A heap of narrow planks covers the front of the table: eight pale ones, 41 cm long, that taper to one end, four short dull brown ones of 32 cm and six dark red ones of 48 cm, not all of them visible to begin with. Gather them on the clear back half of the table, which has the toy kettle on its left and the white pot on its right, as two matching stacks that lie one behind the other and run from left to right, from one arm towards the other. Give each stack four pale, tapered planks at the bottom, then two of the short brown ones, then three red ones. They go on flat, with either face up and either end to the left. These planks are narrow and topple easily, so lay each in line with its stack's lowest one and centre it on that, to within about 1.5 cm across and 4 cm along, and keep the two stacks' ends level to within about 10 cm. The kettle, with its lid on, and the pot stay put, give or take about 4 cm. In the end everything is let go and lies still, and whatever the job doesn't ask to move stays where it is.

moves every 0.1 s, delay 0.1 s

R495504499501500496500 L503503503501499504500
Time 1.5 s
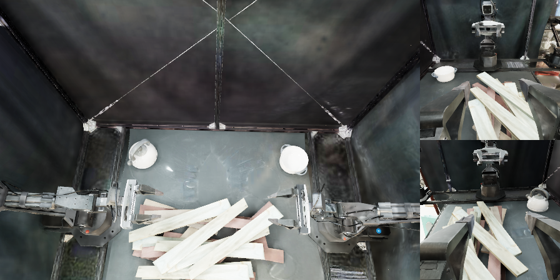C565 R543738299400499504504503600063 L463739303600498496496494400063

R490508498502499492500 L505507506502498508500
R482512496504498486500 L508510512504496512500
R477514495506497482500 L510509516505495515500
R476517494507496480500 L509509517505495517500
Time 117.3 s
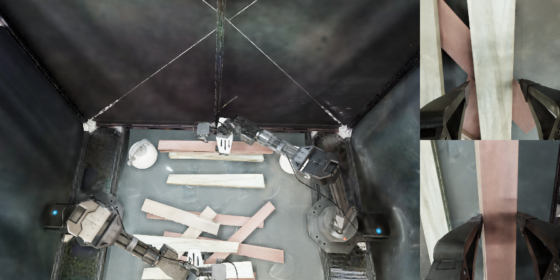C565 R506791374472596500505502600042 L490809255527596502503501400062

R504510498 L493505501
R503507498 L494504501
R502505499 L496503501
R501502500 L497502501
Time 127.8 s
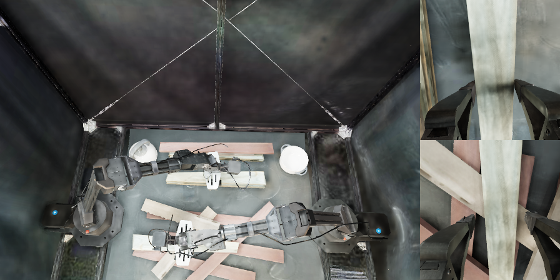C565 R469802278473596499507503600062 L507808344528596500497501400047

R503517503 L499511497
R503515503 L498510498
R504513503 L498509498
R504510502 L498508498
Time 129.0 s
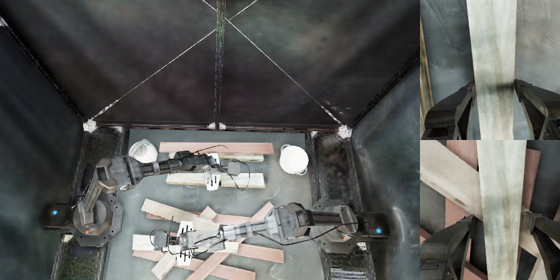C565 R470807278475597500508502600062 L507811344527596500497501400047

hold
hold
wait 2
R500500500500500500473 L500500499499500500517
R500500500500500500473 L500500499499500500517
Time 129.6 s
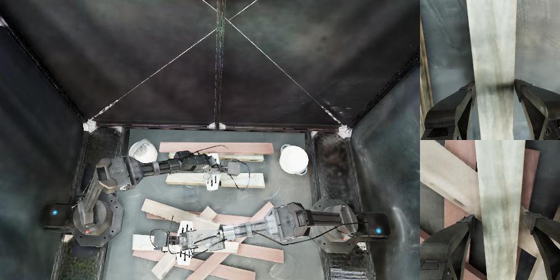C565 R470807278475597500508502600056 L507811344527596500497500400049

R500499500500500500485 L500499500500500500512
R500500500500500500490
R500500500500500500490 L501498501
R500500500500500500490
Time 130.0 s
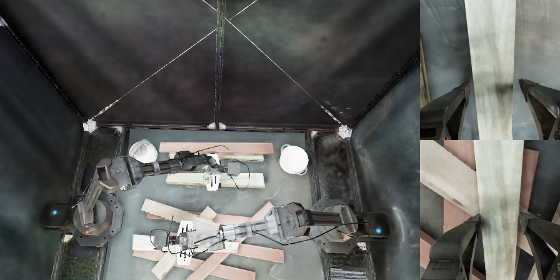C565 R470807278475597500508502600046 L507812343527596499497500400062

hold
R500491500 L500486500
R500481500 L499474500
R507467506 L485460501500501499500
R513455513 L471449502501502497500
R518456520500500503490 L462457503501503498500
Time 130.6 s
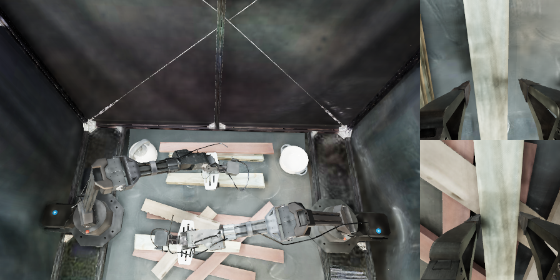C565 R473804279477597500508502600046 L503805343525597498495500400062

R521467522 L458470504500502498500
R523477522 L458479502499502499500
R523481521 L458482501499502499500
R523483521500499503490 L458484500500503500500
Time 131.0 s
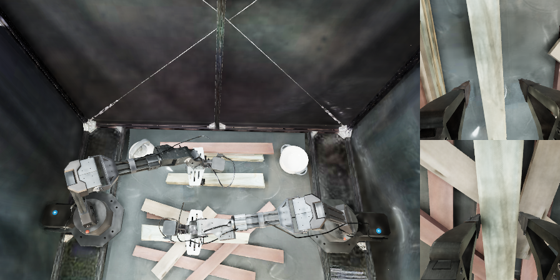C565 R481797287477597500509502600046 L490795344527596497491500400062

R523485522500499503490 L457485500500503500500
R523488522 L456487499
R523489523 L456488499499502500500
R523490523 L457489498499502500500
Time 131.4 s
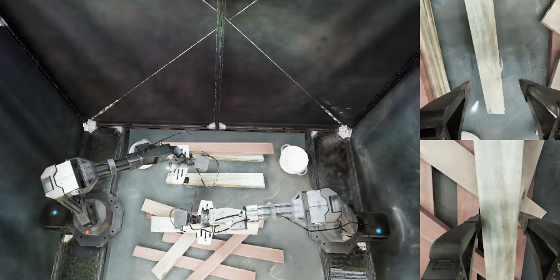C565 R490795295476597500508502600046 L476789344527596497486500401062

R522492524500498502490 L457491494499502500500
R521492525 L457491491499502500500
R520493526 L457492489499502500500
R517492527 L460493483499503500500
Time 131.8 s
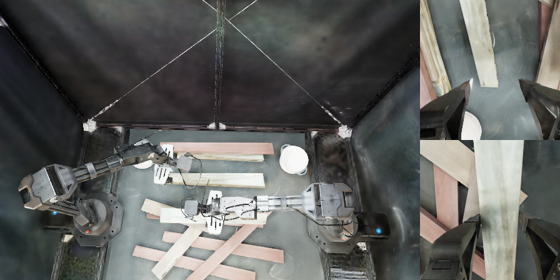C565 R499794304476597500507502600046 L460784342528596496482501402062

R515493529 L464495477498503501500
R514494529 L467495473498503501500
R509494531 L475498467498502501500
R506494533 L484501461499503501500
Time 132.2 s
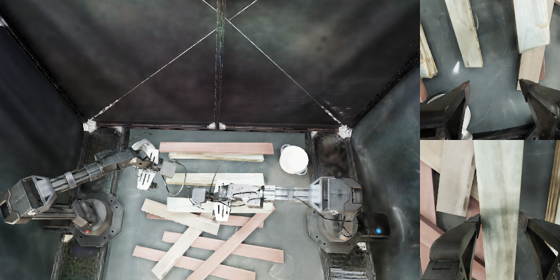C565 R504794315476597500507502600046 L449781334529596495479501402062

R503495532 L490504456499504501500
R500495533500499501490 L498508456499505502500
R494495533 L505512459499504502500
R491496532 L509514460499504502500
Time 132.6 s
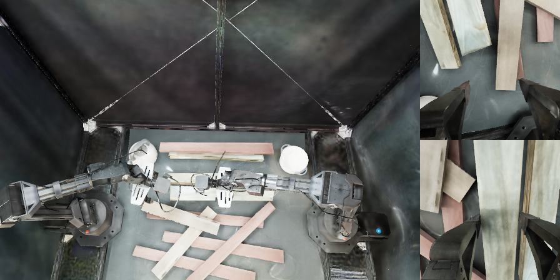C565 R505793327475597500506502600046 L448781319529596493475501403062

R490499532 L517519468499504501500
R490501532 L523525475499504502500
R490500530 L525526481499503502500
R492499520 L517519487500502502500
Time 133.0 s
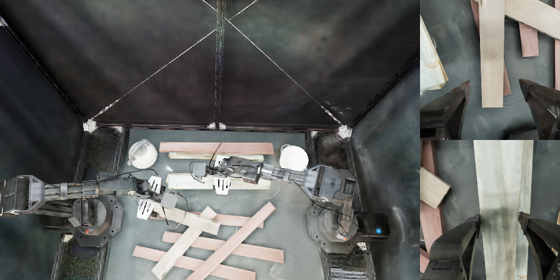C565 R503793337475597500506502600046 L454786311529595491471500404062

R493501512 L517515493
R494502507 L518513496500501501500
R494502506 L518513498
R495502506 L516512498
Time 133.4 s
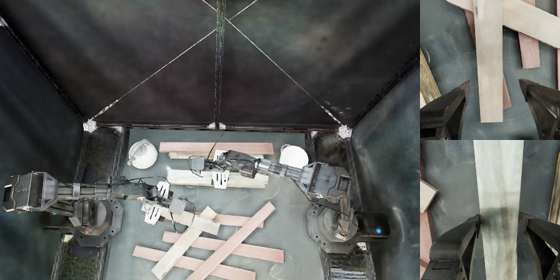C565 R502794341475597500506502600046 L460791308528596491469500405062

R495501506 L513510497
R495500505 L511508497
R495499504 L510508497
R495499504 L510507498499501500500
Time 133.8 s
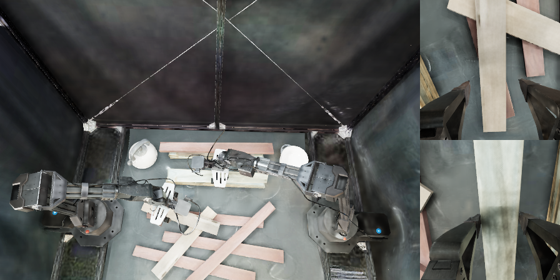C565 R502796343475597499506502600046 L464794308527596491469500405062

R494499504 L509507497
R495500504 L509507498
R496500503 L507505499
R495498502 L504504499
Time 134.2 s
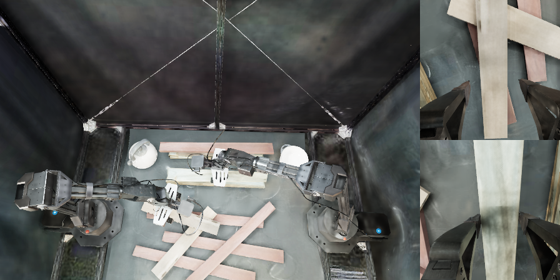C565 R502796344475597499506502600046 L466795308528596491468500405062

R496498501 L503503498
R496497501 L502502498
R497498501 L502502499
R498499501 L502502499
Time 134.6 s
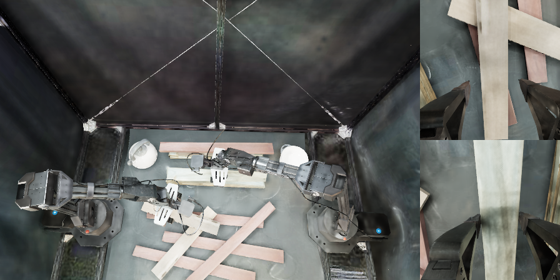C565 R501796344475597499506502600046 L466795308528596491468500405062

L502502499
L501501499
hold
hold
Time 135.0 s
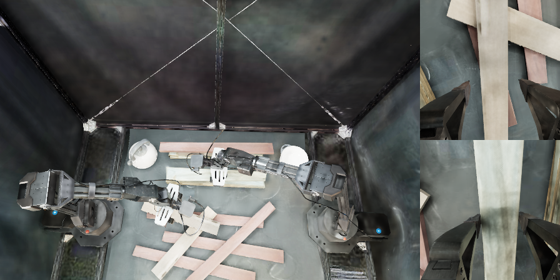C565 R501796344474597499506502600046 L467796307527596490468500405062

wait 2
R500504500 L501509499
R499509500 L502517497
R499512501 L501524497
R500513500 L497526497
R502512500 L495525498501500501500
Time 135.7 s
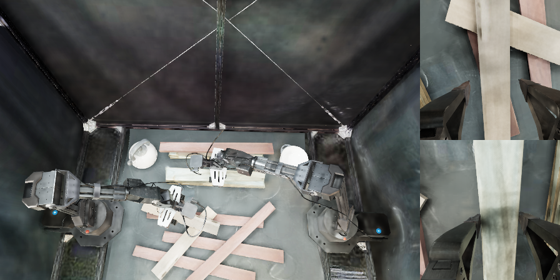C565 R500798345474596500506502600046 L469800307529595490468500405062

R503512499 L494521499
R503509499 L494514499
R504508499 L494513499
R504509498 L493513499
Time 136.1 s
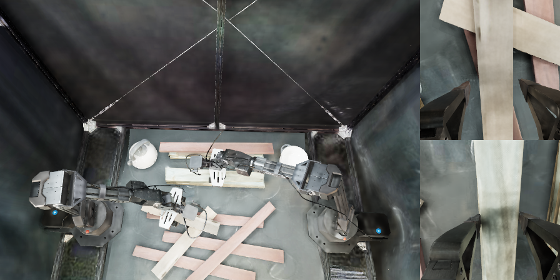C565 R499800345473596500506502600046 L469806306529595491468501405062

R504509499 L493513499
R504509498 L493513500
R504509498 L493513500
R504509498 L493512500
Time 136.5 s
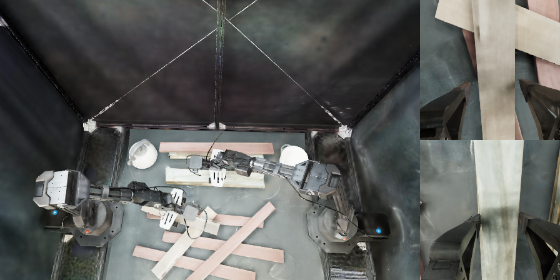C565 R499802345473596500506502600046 L469809306529595491468501405062

R504507498 L493509500
R504506498 L493506500
R504505498 L492505499
R504505499 L492504500
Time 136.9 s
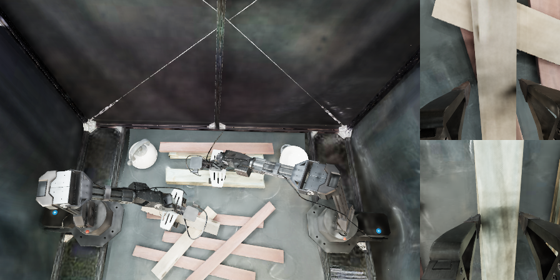C565 R500803345474596500506502600046 L470811306529595491468501405062

R503503499 L492504500
R502503499 L495503500
R502502500 L497502500
R502502500
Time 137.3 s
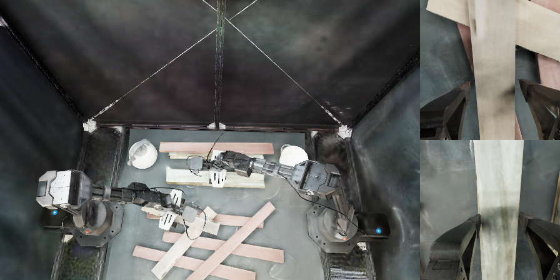C565 R500803345474596500506502600046 L468812306528596491468501405062

hold
hold
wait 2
R501500499501500499518 L500500501500500500476
R500500499500500499518 L500500500500500500476
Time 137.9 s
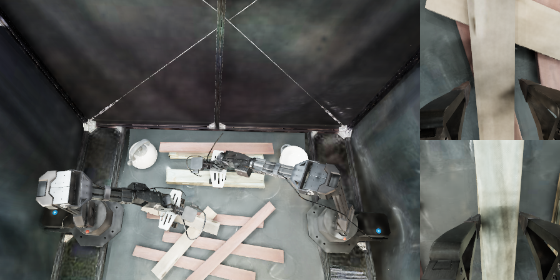C565 R500804345474597500506502600048 L468812306528596491468501405058

R500500499500500500512 L500499500500500500486
R498498500 L500500500500500500489
R497498500 L500500500500500500489
R497497500 L500500500500500500489
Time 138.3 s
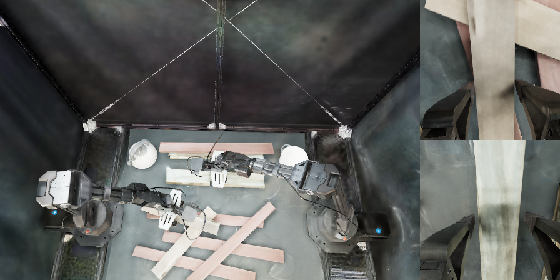C565 R501804345475597500505502600062 L468812306528596491468501405050

R498498500
R500486499
R501474499
R507466491500497501500
R513462484501494502500
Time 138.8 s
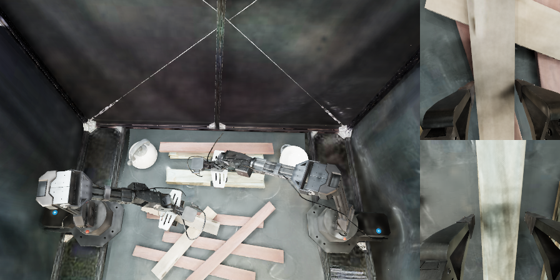C565 R502800344476597499505502600062 L468812306528596491468501405050

R518465478501492501500
R522472473501489501500 L500491500
R524477470500488501500 L500482500
R526480470500488501500 L501474500
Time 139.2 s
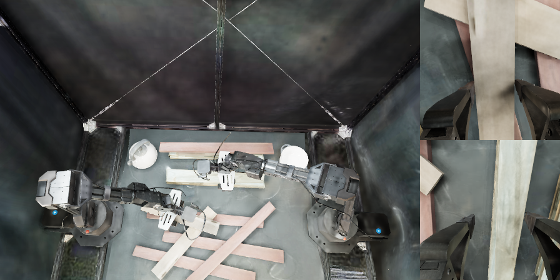C565 R509791337475597497496502600062 L467811306526596491467500405050

R526482470500488500500 L503465507500498498490
R527485469500488500500 L503458512500496498490
R527486468500488500500 L502454517500494498490
R525489465500488500500 L505467529501493498490
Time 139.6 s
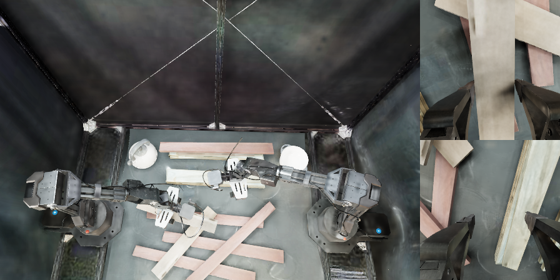C565 R518786327475597494482501598062 L465802307525596491469499405050

R523492462499488500500 L509479538501492498490
R521494461499488500500 L511487543501491498490
R516498461500488499500 L521492539500491499490
R510501460500488499500 L530494534500492499490
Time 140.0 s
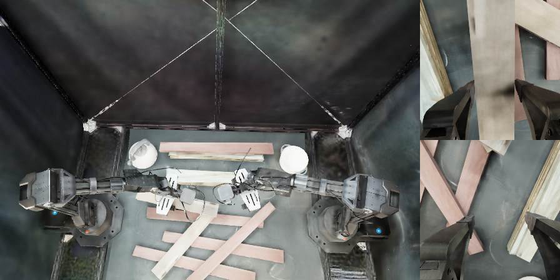C565 R525782315475596491470501595062 L466796319526596494478500402050

R508504459500488499500 L536496530501493500490
R505504471500491499500 L528495522501495499490
R500506473500492500500 L529495521501494499490
R496510470500491500500 L534495523500493499490
